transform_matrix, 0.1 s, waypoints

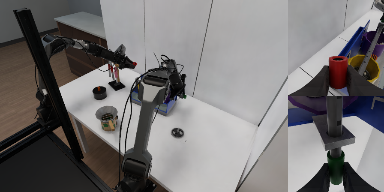R 491 -214 142, 38 -23 -90, 93 11 36, 20. L 476 123 214, 56 -71 -43, -79 -62 0, 24. Camera -252 -534 764, 61 48 -63, 62 -78 0
right matrix: -0.013 0.926 0.377 0.491 0.966 0.109 -0.235 -0.214 -0.258 0.361 -0.896 0.142; gripper: 0.020
left matrix: 0.266 -0.788 0.556 0.476 -0.343 -0.616 -0.709 0.123 0.901 -0.002 -0.434 0.214; gripper: 0.024

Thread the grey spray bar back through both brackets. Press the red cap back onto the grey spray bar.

right matrix: -0.013 0.927 0.375 0.490 0.965 0.110 -0.239 -0.200 -0.263 0.359 -0.896 0.142; gripper: 0.000
left matrix: 0.258 -0.851 0.457 0.469 -0.596 -0.512 -0.618 0.132 0.760 -0.113 -0.640 0.194; gripper: 0.000
